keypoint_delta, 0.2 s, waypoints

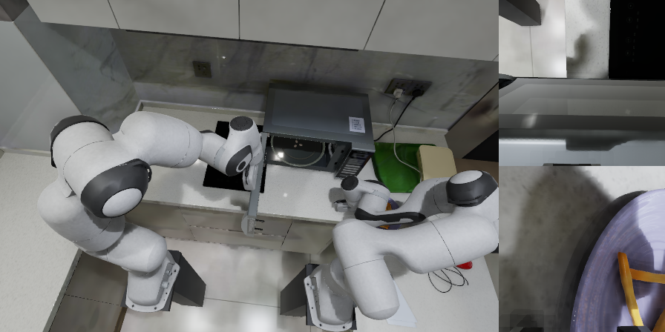R 554 1196 486, 49 87 -5, 87 -49 -7, 39. L 39 898 515, 18 98 -2, 14 0 99, 0. Camera 1225, 2 86 52, 100 -2 0

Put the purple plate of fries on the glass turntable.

R499506499498502502505496502 L501500501499500499499500499
